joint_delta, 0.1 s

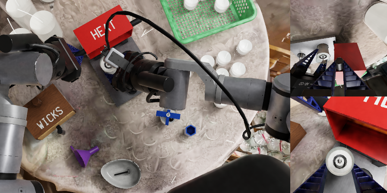R joints -45 -27 58 -77 -22 31 -61, 496 6 52, 61 47 -64, 62 -78 1, 51. L joints -60 32 -36 -61 66 66 -31, 537 76 137, 26 -36 -90, 96 13 23, 17. Camera 184 30 1044, 18 -8 -98, -41 -91 0

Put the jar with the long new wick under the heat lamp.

R500500500500500500500510 L500500500500500500500483
